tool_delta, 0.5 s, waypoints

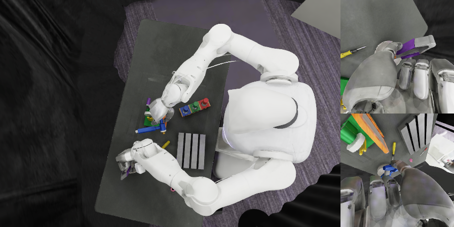R -43 1194 209, 4 98 -17, 99 -1 17, 13, tips -47 -78 195, -46 -99 193, -28 -72 101, -7 -73 95, 13 -82 86. L -214 1242 -23, -19 68 -71, -96 3 28, 28, tips -47 72 195, -47 111 196, -26 75 101, -7 77 96, 12 80 85. Camera 1402, 0 98 21, 100 0 0

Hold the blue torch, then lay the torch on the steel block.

R500500500500500500487t500500500i500500500m500500500 L465512537496508500472i500500500m500500500
